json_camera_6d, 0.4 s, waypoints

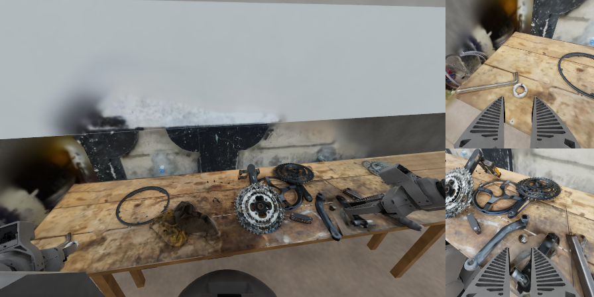R 464 212 646, -39 44 81, 78 -31 55, 42. L -460 297 507, -35 32 88, 86 -26 44, 57. Base. Camera 571, 0 -86 -50
{"right": {"position": [0.464, 0.212, 0.646], "rotation": [-0.488, -0.844, 0.223, 0.779, -0.305, 0.548], "gripper": 0.042}, "left": {"position": [-0.460, 0.297, 0.507], "rotation": [-0.368, -0.912, 0.180, 0.860, -0.260, 0.439], "gripper": 0.057}, "base": [0.000, 0.000, 0.000]}

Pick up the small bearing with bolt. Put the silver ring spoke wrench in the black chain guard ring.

{"right": {"position": [0.450, 0.220, 0.685], "rotation": [-0.484, -0.853, 0.197, 0.778, -0.316, 0.543], "gripper": 0.043}, "left": {"position": [-0.475, 0.306, 0.546], "rotation": [-0.360, -0.915, 0.184, 0.867, -0.255, 0.428], "gripper": 0.058}, "base": [0.000, 0.000, 0.000]}
